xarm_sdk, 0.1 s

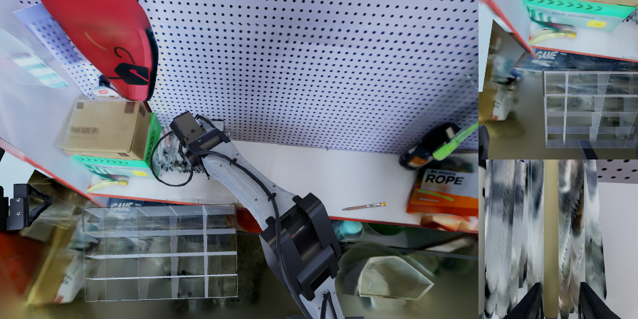R 459 24 93, 48 -6 -87, -9 -100 1, 28. L 266 358 297, 45 -1 -89, 0 -100 1, 98. Camera 108 -30 706, 48 -2 -88, -5 -100 0
right.set_servo_cartesian([459.4, 23.8, 93.0, 179.2, -29.1, -4.9])
right.set_gripper_position(239)
left.set_servo_cartesian([266.0, 358.3, 297.2, 179.1, -26.5, 0.6])
left.set_gripper_position(850)

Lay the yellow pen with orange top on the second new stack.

right.set_servo_cartesian([457.6, 25.1, 122.5, 179.8, -30.2, -5.8])
right.set_gripper_position(243)
left.set_servo_cartesian([266.0, 358.1, 297.3, 179.1, -26.6, 0.6])
